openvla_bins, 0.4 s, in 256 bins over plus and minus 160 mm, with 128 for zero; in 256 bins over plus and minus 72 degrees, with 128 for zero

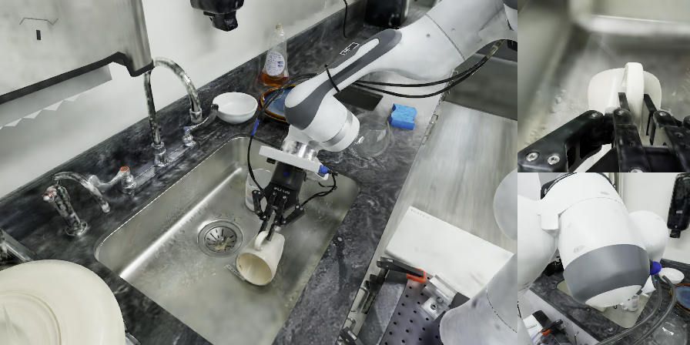R 16 138 739, -38 90 -22, -90 -30 33, 16. Camera 545, 5 -76 -65

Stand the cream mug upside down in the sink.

128 128 128 128 128 128 0
